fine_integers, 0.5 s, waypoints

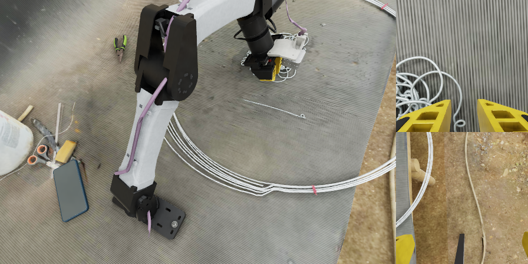R 276 -336 306, 46 0 -89, -1 -100 0, 94. L 465 146 37, -4 -37 -93, -100 4 3, 22. Camera 53 14 568, 29 40 -87, 47 -85 -24
27575,-33580,30620,30527,-205,7389,9440,46482,14588,3687,19661,-20365,3450,2250

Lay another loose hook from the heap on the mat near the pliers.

27575,-33567,30626,30532,-200,7394,9440,46301,14739,61,19569,-20466,3437,2324
